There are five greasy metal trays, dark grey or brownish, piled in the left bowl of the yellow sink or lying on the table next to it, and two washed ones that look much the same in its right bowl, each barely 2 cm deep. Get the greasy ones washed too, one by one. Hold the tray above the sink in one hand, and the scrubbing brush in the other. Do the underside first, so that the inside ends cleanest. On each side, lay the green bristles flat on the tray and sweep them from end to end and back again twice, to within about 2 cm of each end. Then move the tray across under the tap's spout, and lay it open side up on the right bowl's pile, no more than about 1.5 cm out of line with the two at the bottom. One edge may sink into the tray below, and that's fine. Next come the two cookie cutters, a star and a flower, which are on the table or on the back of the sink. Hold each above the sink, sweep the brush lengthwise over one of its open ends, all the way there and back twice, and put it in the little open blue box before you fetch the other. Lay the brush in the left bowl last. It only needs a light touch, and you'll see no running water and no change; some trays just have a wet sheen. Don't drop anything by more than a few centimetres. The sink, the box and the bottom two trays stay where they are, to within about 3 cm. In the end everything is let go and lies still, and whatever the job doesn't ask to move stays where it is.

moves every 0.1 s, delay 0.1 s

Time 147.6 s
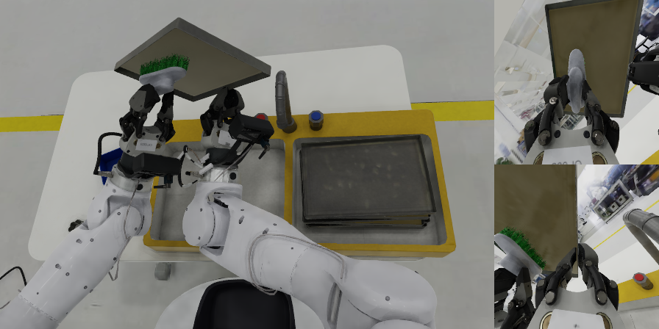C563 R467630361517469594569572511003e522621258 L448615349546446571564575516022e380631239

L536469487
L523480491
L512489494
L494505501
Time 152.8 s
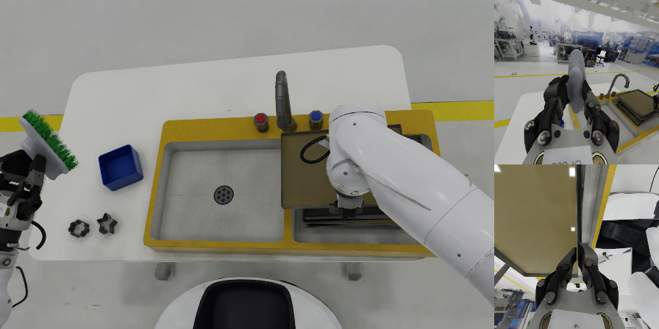C563 R525679316506600498500498400002e565597248 L391616324536480591591487461022e343610194

R526515496 L498500500494505490490
R506510498e502494502 L500500500497503494490
R503503499e502493503
R503498501
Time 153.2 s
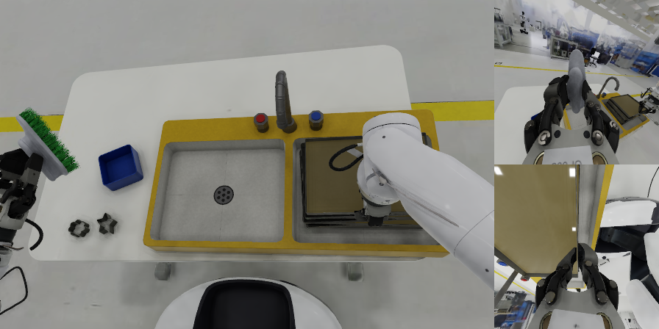C563 R534683314507600498498498400002e569595243 L390615324539482590587474458022e342609194

R502499501
hold
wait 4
R500503501 L506506501494499503490
R500508501 L513511503489498506490
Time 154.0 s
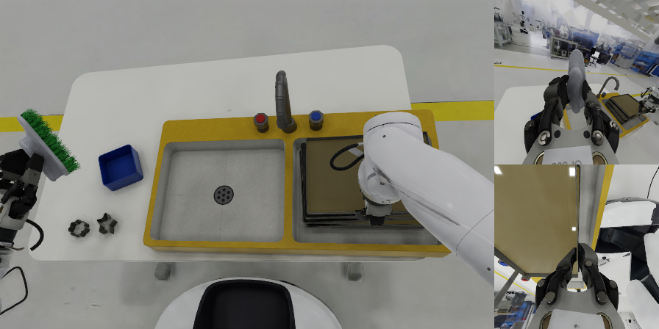C563 R534683314507600498498498400002e569594244 L390617325538487591588475459022e342609194

R500508500 L523514502483498509490
R499505498 L529519503479498512490
R500503498499500500527e501493505 L533516503478498512490
R500503498499500500527e501491506 L533515504479498512490
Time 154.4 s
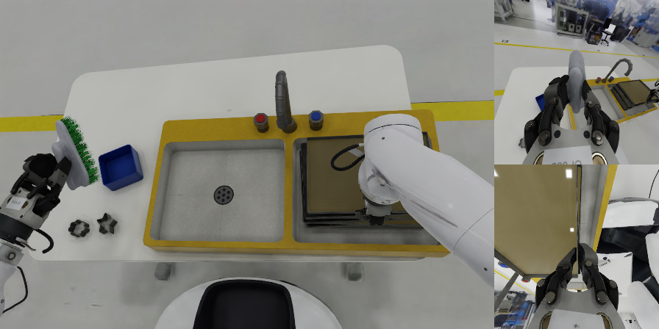C563 R534685314506600498497499400005e569594244 L398626326534516593593479469022e341609197

R500487499500500499521 L534513505479498512490
R498472498500499500505 L534513506479498512490
R493467499503489498500 L536512508480498511490
R491469500506481495500 L537514509480498511490
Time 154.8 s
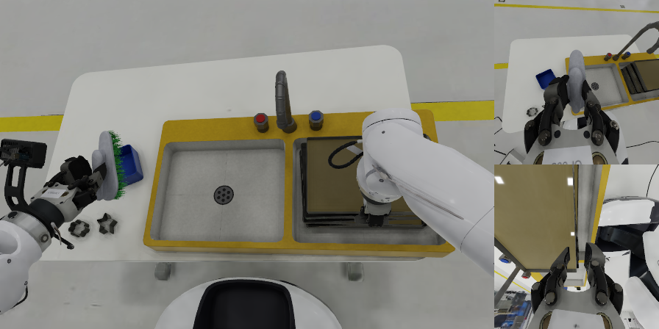C563 R533677314508600500503499400028e571590245 L412638327521557580598491481022e345617219

R489479500506477495500 L540520510480498511490
R490488499506475495500 L543523511480498511490
R491493498506475495500e505472509 L547532511481498510490
R492492498506474494500 L549537512483498509490e560508550
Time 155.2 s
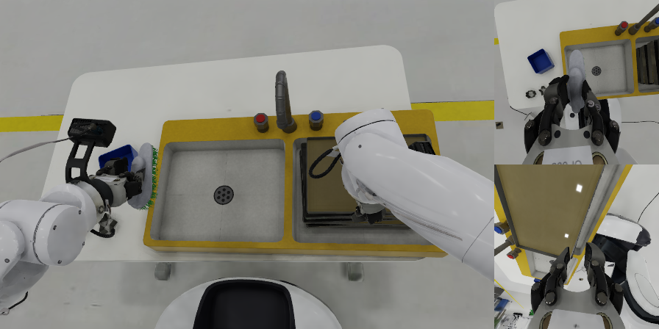C563 R527671315513599511533506406028e572585245 L424650329507578562599503486022e357622242

R494490501507475493500 L547545509489499506490e557511524
R493490500507475493500 L545548508495500503490
R492491499506475493500 L540556502496500501490
R492491499506475494500 L536558500
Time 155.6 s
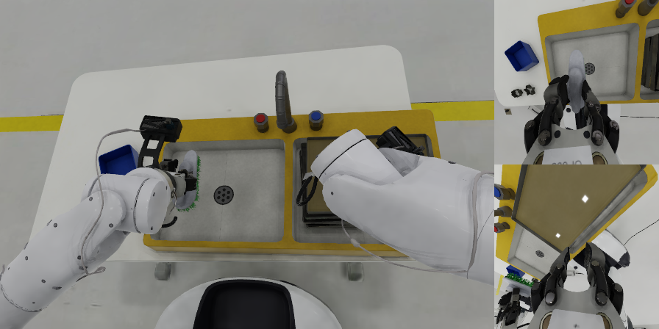C563 R522667315515595528568510427028e573573248 L444671333499586551599509486022e380626251

R491491499506475494500 L526562499e540511481
R492492498506475494500e500482502 L519565498e538510479
R492492498506475494500 L508551494
R492491499506475493500 L503532495
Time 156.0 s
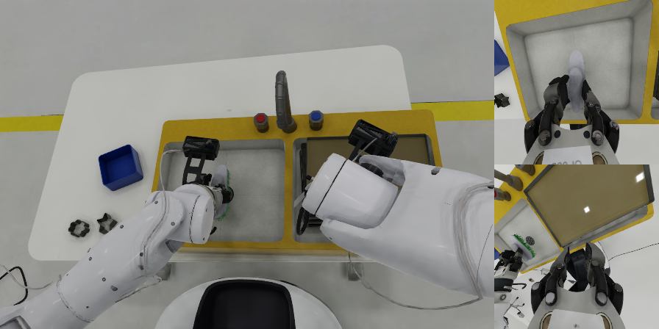C563 R517663314511591540588510454028e574567249 L451691334499586551599509486022e392629247

R491492499506476494500 L501512500
R490493498506476494500 L501504499
R491492498506475494500e496476504
R491492498506475494500e495475504 Le505502493
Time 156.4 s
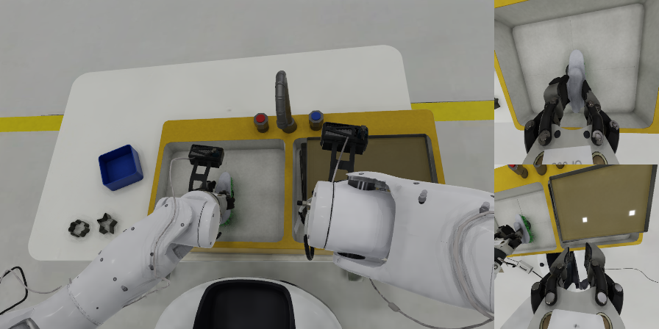C563 R512660313502586551599504488028e574561249 L451697333499587550599510486022e394630245

R495493500505480494500 Le506502492
R496495499503485495500 L501501498
R498497499502492497500
hold
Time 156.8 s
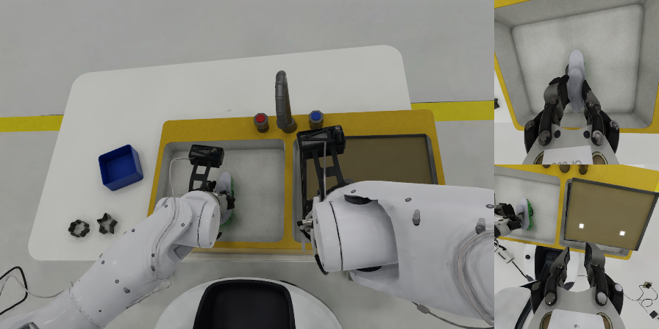C563 R509657312494583556599497515028e573554250 L451697333499587550599509486022e396630244

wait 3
L500501500
L500502500
L500503500
L500503500
L500503500
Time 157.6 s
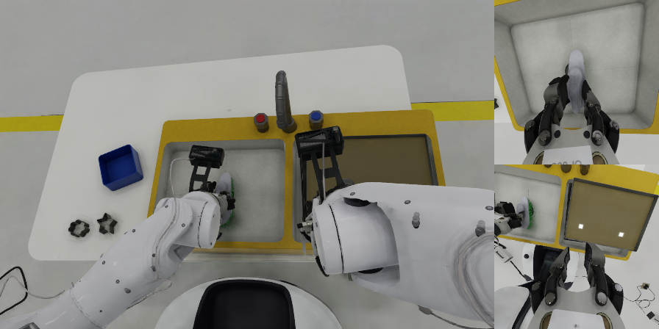C563 R509658312494583556599497515028e572553250 L451697333499587550599509486022e396630243

L500503500
L500503500
L500504500e505501495
L500504500e505501495
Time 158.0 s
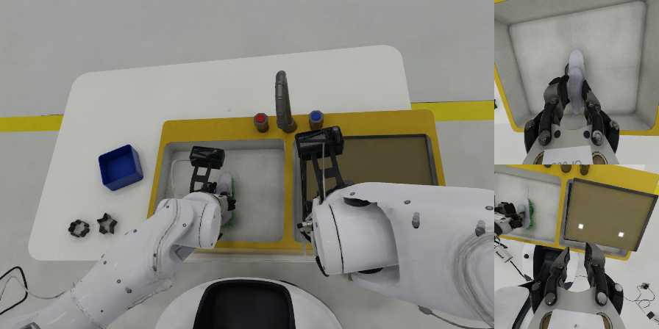C563 R509658312494583556599497515028e572553250 L451698333499587550599509486022e397630243

L500504499
L500500500
hold
hold
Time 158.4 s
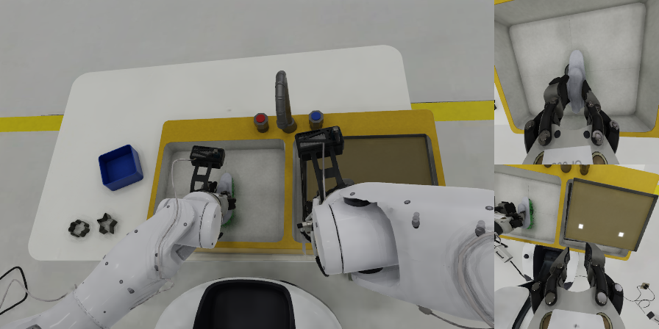C563 R509658312494583556599497515028e572553250 L451698334499587550599509486022e398630242

hold
hold
L500500501501500500527
L500500501501500500527
L500500500500500500523
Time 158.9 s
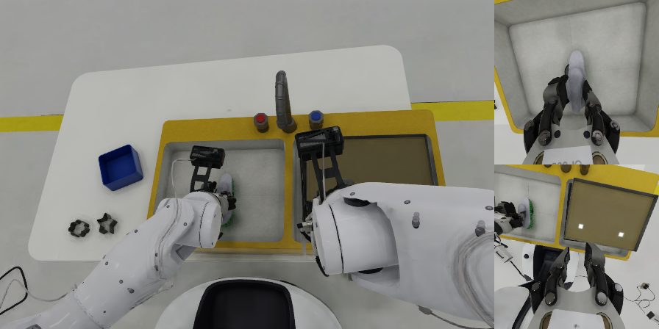C563 R509658312494583556599497515028e572553250 L451698334499587550599509486033e398630242

L500501499500500500506
hold
hold
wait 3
R488504501500502500520 L500488494
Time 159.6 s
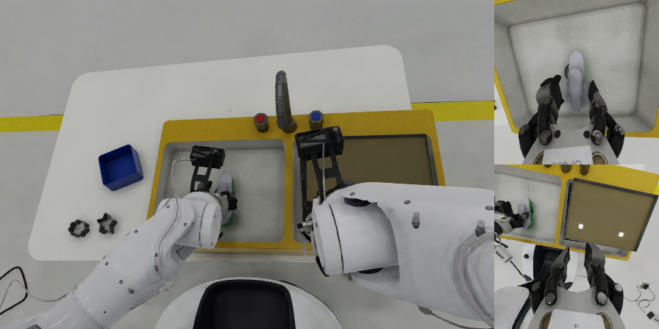C563 R509658312494583556599497515028e572554251 L452698334499586550599509486048e397630242

R475508502500503500520 L500475488
R456514502499504501513 L497458481500498499500
R446517503499506501500 L493449475500497499500
R438519502499505501500 L473456479500490498528
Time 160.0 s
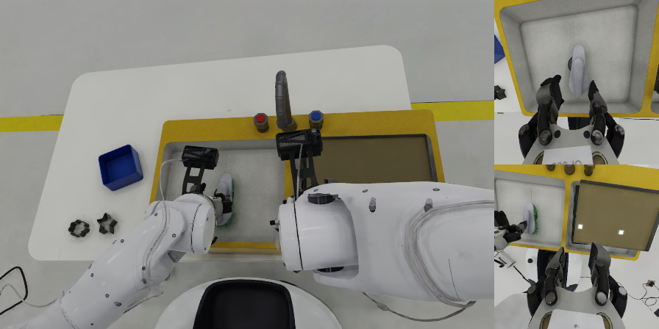C563 R498661314499583556600496508048e565559261 L450687328498587549599509489048e393631239

R438520501499505501500e440517550 L454469485500482497528e490506472
R439519502500505500500 L439483490499477497518e497506466
R439517504500505500500 L439490488497476495500
R440521504499505501500e437523524 L437498488497476496500
